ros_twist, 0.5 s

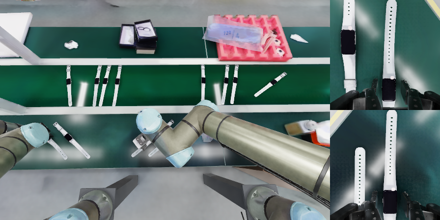R 310 110 18, 0 0 -100, 77 64 0, 43. L 307 653 19, 0 0 -100, -76 65 0, 41. Camera 212 73 712, 32 -2 -95, -2 -100 1

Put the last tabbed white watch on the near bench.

right_twist: {linear: {x: -0.001, y: 0.000, z: 0.159}, angular: {x: 0.00, y: 0.00, z: 0.00}}
right_gripper: {position: 0.042}
left_twist: {linear: {x: 0.000, y: 0.000, z: 0.159}, angular: {x: 0.00, y: 0.00, z: 0.00}}
left_gripper: {position: 0.042}
